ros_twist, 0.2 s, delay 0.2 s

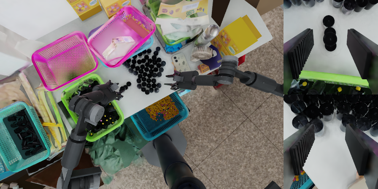R 545 -203 112, 34 41 -84, 77 -64 0, 39. L 629 58 163, 7 -36 -93, -98 -19 0, 42. Camera 513 -21 975, 4 -1 -100, -47 -88 0

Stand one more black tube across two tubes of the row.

right_twist: {linear: {x: 0.000, y: 0.000, z: 0.000}, angular: {x: 0.00, y: 0.00, z: 0.00}}
right_gripper: {position: 0.040}
left_twist: {linear: {x: -0.078, y: -0.062, z: -0.118}, angular: {x: 0.15, y: 0.03, z: 0.49}}
left_gripper: {position: 0.044}
